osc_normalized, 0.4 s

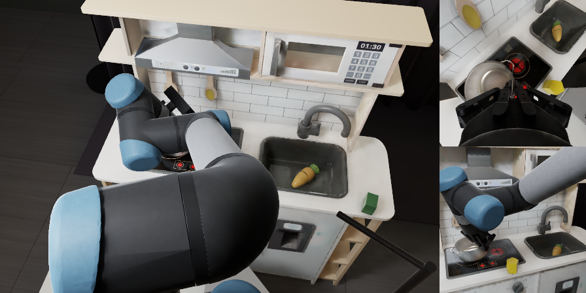R 411 197 64, 30 -32 -90, -73 -69 1, 7. Camera -202 2 856, 61 10 -78, 17 -99 0

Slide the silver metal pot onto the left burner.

[0.001, 0.000, -0.016, -0.005, -0.008, -0.003, 0.20]
